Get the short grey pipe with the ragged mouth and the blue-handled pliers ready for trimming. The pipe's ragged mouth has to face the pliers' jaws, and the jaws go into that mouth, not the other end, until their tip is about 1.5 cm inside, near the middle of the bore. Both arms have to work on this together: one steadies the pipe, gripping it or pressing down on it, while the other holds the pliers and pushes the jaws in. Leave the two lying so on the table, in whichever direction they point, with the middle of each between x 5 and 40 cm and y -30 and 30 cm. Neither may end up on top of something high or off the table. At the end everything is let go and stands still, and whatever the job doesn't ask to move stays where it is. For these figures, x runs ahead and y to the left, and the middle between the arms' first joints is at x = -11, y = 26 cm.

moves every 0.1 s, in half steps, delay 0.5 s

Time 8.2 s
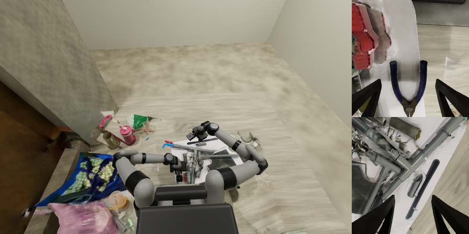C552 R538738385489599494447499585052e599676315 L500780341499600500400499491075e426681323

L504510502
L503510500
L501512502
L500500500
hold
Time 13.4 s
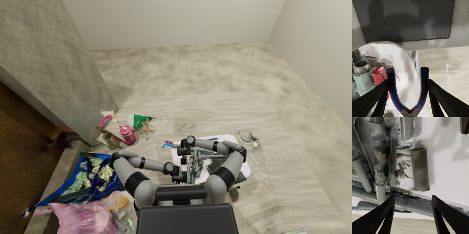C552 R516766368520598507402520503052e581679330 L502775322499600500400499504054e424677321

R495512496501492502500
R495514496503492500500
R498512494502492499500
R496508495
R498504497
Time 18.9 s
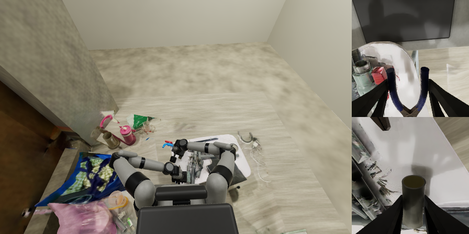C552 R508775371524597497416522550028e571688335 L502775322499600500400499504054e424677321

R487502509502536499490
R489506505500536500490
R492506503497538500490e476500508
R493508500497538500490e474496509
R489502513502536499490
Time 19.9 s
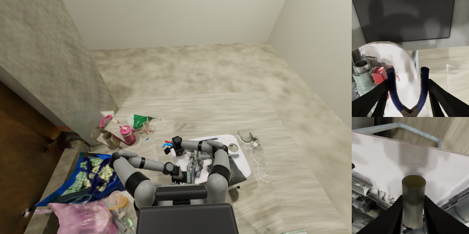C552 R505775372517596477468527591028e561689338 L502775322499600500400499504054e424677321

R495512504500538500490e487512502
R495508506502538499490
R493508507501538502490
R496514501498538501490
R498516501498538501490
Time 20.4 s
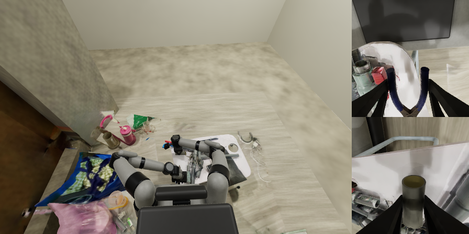C552 R503775374508596472501528596028e558692339 L502775322499600500400499504054e424677321

R497514500500538500490
R496514498499538498490
R493514497497536500490
R495510504500536500490
R503508508500538497490
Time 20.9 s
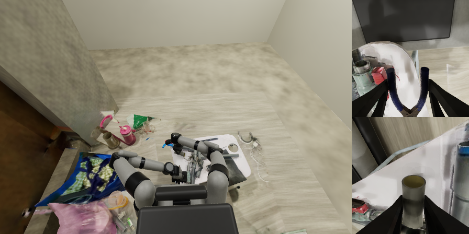C552 R502775375496595470534529590028e556697338 L502775322499600500400499504054e424677321

R502510503499540498490
R503518498496540498490
R501520494494540499490e511462505
R500520500497542500490
R518500524505540494490
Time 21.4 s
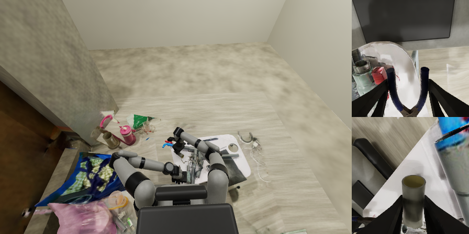C552 R500776376485595473561531573028e555700338 L502775322499600500400499504054e424677321

R515490538508540494490 L496506518
R512500521504534495490 L495510533
R511506515502524496490 L494512536
R509506513504518495490 L498514521
R508508511504518495490e488476501 L504514512
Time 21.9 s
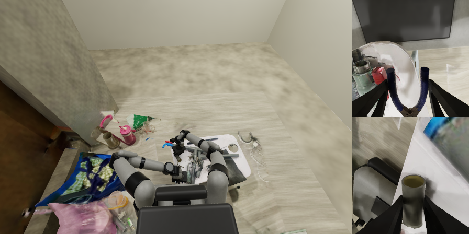C552 R497779372473593474581536546028e556696339 L502775322499600500400499504054e424677321

R506508508502514496490 L506512515
R504504512503510498490 L504510509
R506508508503508498490 L505510504
R506508505502508496490e490490500 L504510502
R511510505502506496490e490490500 L505510504
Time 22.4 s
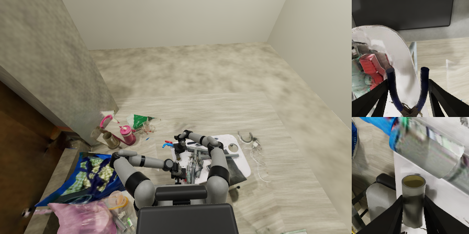C552 R498779375468593481590536525028e555685340 L501776329499600501400499504054e425677321

R503508508503506498490 L506508505
R501508509503506498490 L506510505
R502508506 L505508504
R505508504 L504506499
R506506505 L505502496
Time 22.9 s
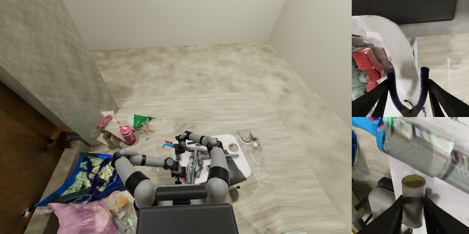C552 R499780375468593483592535518028e554682339 L501779332499600501400499504054e426679322

R506506505 L503502498
R508506504 L503502498
R508506504 L503502498
R505504504
R504504502
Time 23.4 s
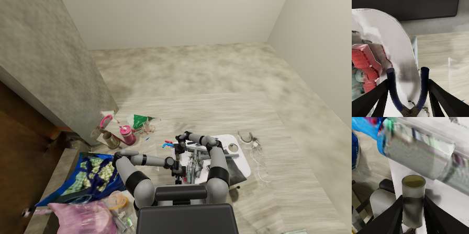C552 R498780376467593485592536516028e553682339 L501780333499600501400499504054e426680323

R503504500
hold
hold
hold
hold
hold
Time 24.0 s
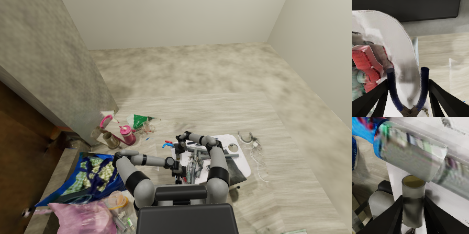C552 R499781377468594486593534516028e553682339 L502780333499600501400499504054e427680323

L501502512500494500490
L502504523500488500490
L501502519500492500490
L499502513501492502490
L501502512501492502490
L501502514501494502490
L499502513501494502490
L500504510500492503490
L500504510500492503490
L500504510
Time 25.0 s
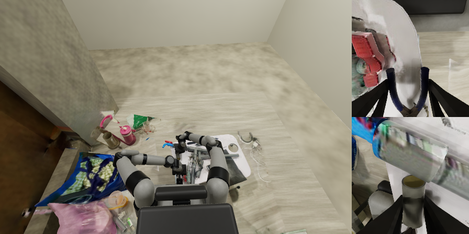C552 R499781377468594486593534516028e553682340 L503780336500600500400500498054e427681323

L497504510500496503490
L497504507
L495502504
L496502501
L494502499
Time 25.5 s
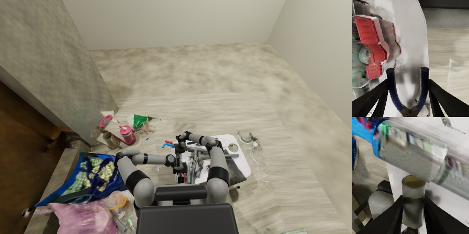C552 R499781377468594486593534516028e553682340 L504781339501600500400501492054e428683324

L494502499
L496500501
hold
hold
hold
hold
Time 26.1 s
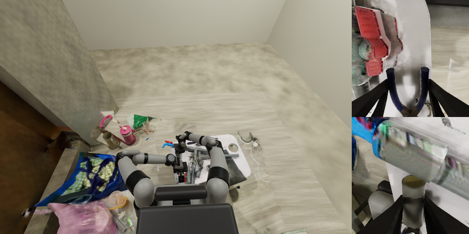C552 R499781377468594486593534516028e553682340 L504782340501600500400501491054e428683324

R500500500500502500515 L500500500500500500514
R500500500500502500515 L500500500500500500513
R499498498498500501512 L500500500500500500511
R496494501
R497494502
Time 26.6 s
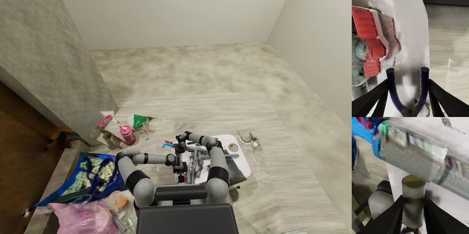C552 R499781377468594486593534516028e553682339 L504782340500600500400500491054e428683324

R501496502
hold
R507466500500494500500 L499470496
R516436501501488502500 L500438493
R516406496503478500500 L503410488
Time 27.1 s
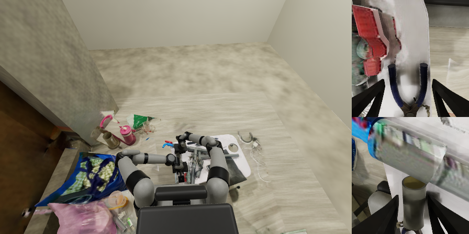C552 R499782377468594486593534515041e553682339 L504782340500600500400500491066e428683324

R512392486503470500500 L499406486
R501430487501480502500 L498444487
R499476498501494502500e495474496 L496482501
Re493492500 L492502503
L494502502
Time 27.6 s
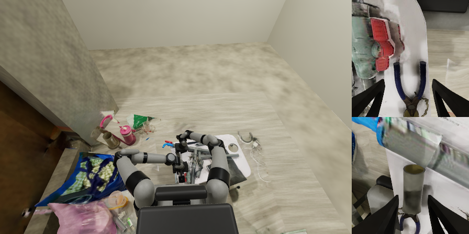C552 R502775375470594483592533521041e556678339 L505774338500600499400500491066e427679324

R492494503 L494502502
R492494503 L496502501
L496502501
hold
hold
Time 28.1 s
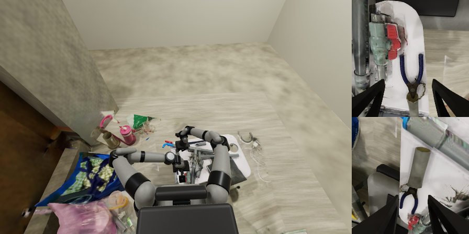C552 R503764373472594480589533531041e557669338 L506764336500600500400500492066e425673322

hold
hold
hold
hold
hold
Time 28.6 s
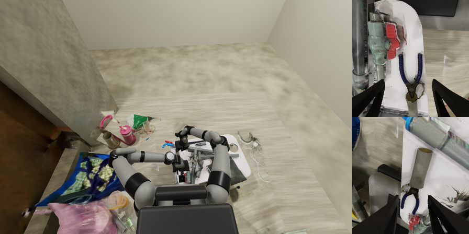C552 R502763373471594480589534531041e557668338 L505764336500600500400500491066e425672322

hold
hold
hold
hold
hold
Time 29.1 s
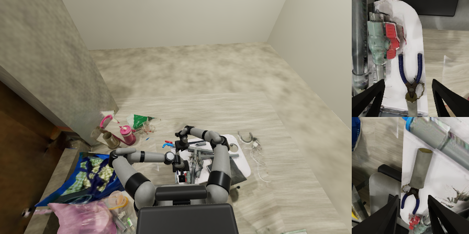C552 R502763373471594480589534531041e557668338 L505764337500600500400500491066e425672322

hold
hold
hold
hold
hold
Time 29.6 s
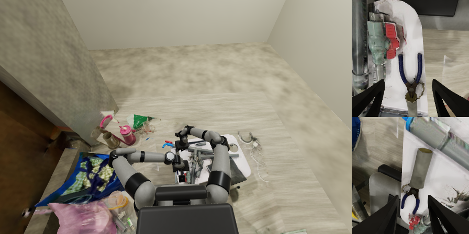C552 R502763374471594480589534531041e557668338 L505764337500600500400500491066e425672322

done
